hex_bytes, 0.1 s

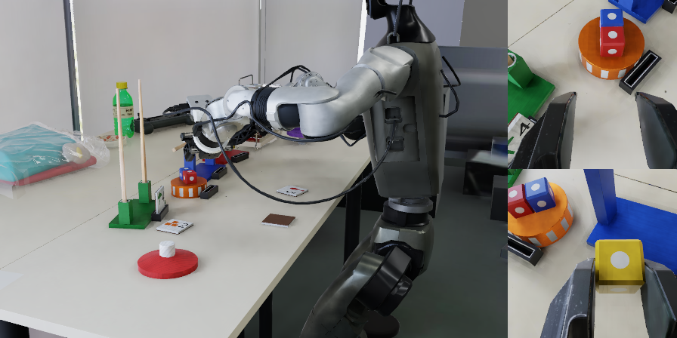R -51 316 1326, -80 56 -22, -17 14 98, 24. L -107 294 1116, -32 59 74, 92 0 40, 34. Camera 400, 0 27 96, 100 0 0

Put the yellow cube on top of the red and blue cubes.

84679B8758327F47BBD8F8007FC7FE800800800957
